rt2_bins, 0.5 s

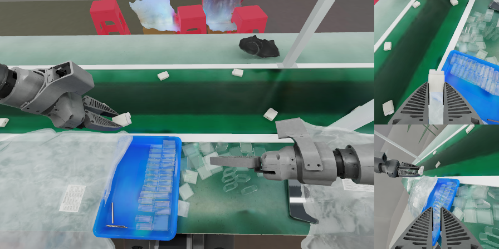R 462 -128 163, 16 88 -44, 38 -47 -80, 17. L 577 173 181, 27 -34 -90, -90 -42 -11, 35. Camera 317 -57 585, 52 2 -85, 2 -100 -2

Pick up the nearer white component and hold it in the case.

0 153 164 137 168 142 116 226 109 104 134 132 121 93 190
